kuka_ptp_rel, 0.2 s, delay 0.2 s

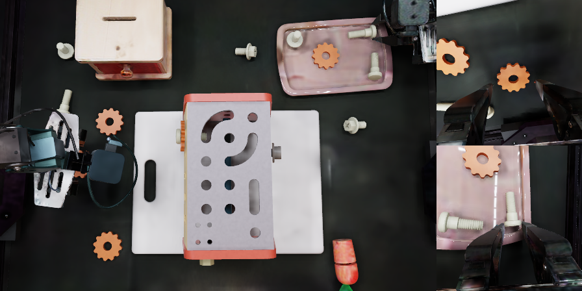R joints -78 5 46 59 33 -137, 307 -299 24, 16 52 -84, 96 9 25, 24. L joints 13 -12 57 3 46 19, 48 274 29, -1 0 -100, -99 13 1, 60. Camera 1 4 698, 12 1 -99, 0 -100 -1

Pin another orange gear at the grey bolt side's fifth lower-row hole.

R: GRIP(0.0)
L: PTP_REL {A1 0.06, A2 1.17, A3 0.40, A4 0.03, A5 -1.57, A6 0.00}
L: GRIP(61.2)
